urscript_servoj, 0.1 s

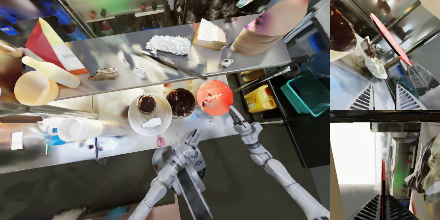R joints -115 -40 22 -104 136 -5 38, 370 -506 198, 100 -5 -5, -5 0 -100, 6. L joints 37 38 69 -113 -79 4 2, 341 -246 165, 33 -92 -21, -51 -37 78, 35. Camera 483 -86 920, 12 -6 -99, -50 -87 -1
servoj([-2.0145, -0.6988, 0.3828, -1.8142, 2.3673, -0.0929, 0.6618]) # right
rq_move(241) # right
servoj([0.6379, 0.6704, 1.1985, -1.9743, -1.3766, 0.0759, 0.0401]) # left
rq_move(180) # left

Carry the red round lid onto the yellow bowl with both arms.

rq_move(255) # right
servoj([0.7009, 0.5802, 1.1864, -1.9004, -1.4474, -0.0042, 0.0032]) # left
rq_move(179) # left
